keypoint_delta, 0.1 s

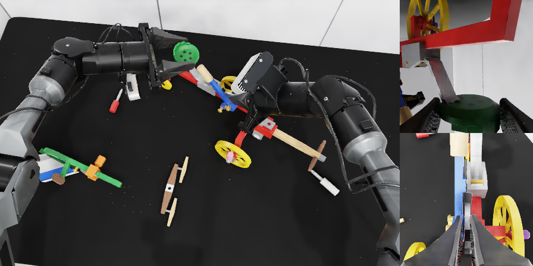R 73 654 329, -60 70 38, 54 0 84, 5. L -33 641 418, 94 26 23, -23 -3 97, 51. Camera 800, 0 93 36, 100 0 0

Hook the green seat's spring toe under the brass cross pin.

R500500500503500504497500496 L500500500497500512503500488
